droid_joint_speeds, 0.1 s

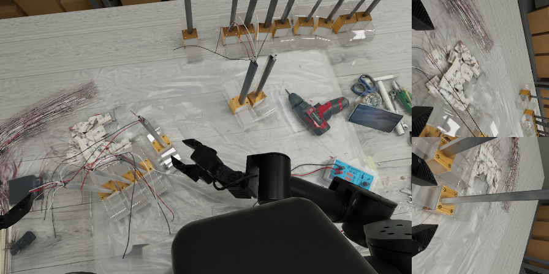R joints -11 -32 54 -136 -40 50 -28, 321 95 126, 58 61 -55, 72 -69 0, 57. L joints 18 22 66 -109 -5 26 -95, 270 546 199, 70 -40 -59, -50 -86 -1, 103. Camera 153 32 838, 27 -4 -96, -14 -99 0

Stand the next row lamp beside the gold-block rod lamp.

[0.00, -0.02, -0.01, -0.01, 0.00, 0.00, -0.01, 0.44, 0.00, 0.00, 0.00, 0.00, 0.00, 0.00, 0.00, 0.00]
